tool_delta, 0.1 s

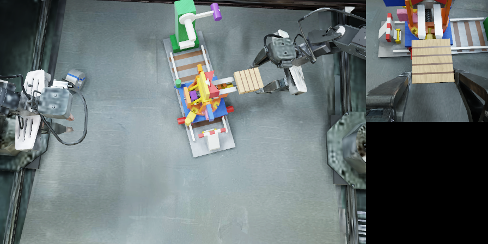R 185 828 318, -72 67 -17, -23 -1 97, 53. L -237 728 181, 48 87 -4, 4 2 100, 16. Camera 948, 1 97 25, 100 -1 0

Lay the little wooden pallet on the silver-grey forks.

R502500502500500501459 L500500500500500500501
